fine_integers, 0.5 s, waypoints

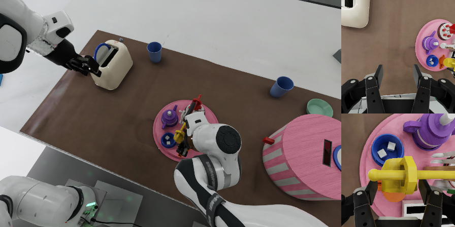R 394 43 110, 17 38 -91, 98 -11 14, 64. L 428 398 347, 25 -22 -94, 7 -97 24, 56. Camera 151 -4 859, 40 16 -90, 36 -93 -1
39446,4274,10977,-21455,-19722,-5926,6399,42811,39795,34654,28831,1388,3505,5587

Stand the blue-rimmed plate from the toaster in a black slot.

39026,2951,14015,-21533,-19598,-6064,6378,46329,42441,33820,29173,1020,3469,5554
